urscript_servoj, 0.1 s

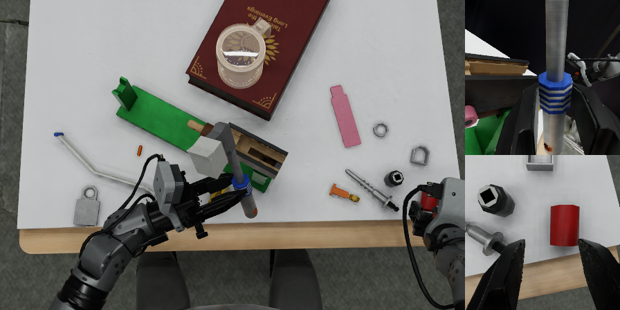R joints 19 -56 -1 1 68 37 -7, 187 -348 49, 51 -9 -86, -23 -97 -3, 44. L joints -2 32 -25 -18 -48 17 -36, 220 -21 191, 33 -94 4, -83 -27 49, 25. Camera 125 -11 952, 18 -1 -98, -4 -100 0
servoj([0.3267, -0.9767, -0.0240, 0.0183, 1.1870, 0.6465, -0.1286]) # right
rq_move(119) # right
servoj([-0.0306, 0.5507, -0.4313, -0.3057, -0.8357, 0.3019, -0.6286]) # left
rq_move(178) # left

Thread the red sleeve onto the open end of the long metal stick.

servoj([0.3119, -0.9871, -0.0295, 0.0560, 1.1917, 0.6597, -0.1524]) # right
rq_move(118) # right
rq_move(255) # left
